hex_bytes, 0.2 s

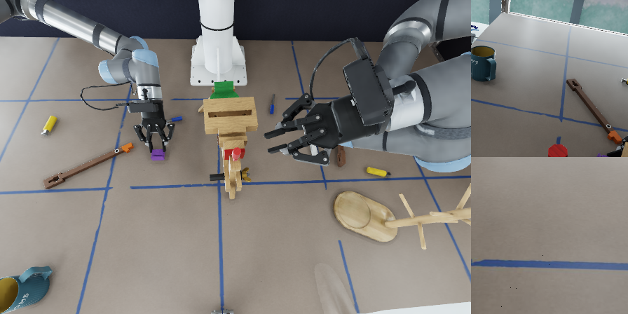R -253 660 327, 6 64 -77, -100 0 -8, 44. L 89 333 185, -84 53 -7, -17 -15 97, 28. Camera 703, 4 91 41, 100 -5 0

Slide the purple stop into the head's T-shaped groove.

82B7FD7D1800800800F51800800800800800800ADA
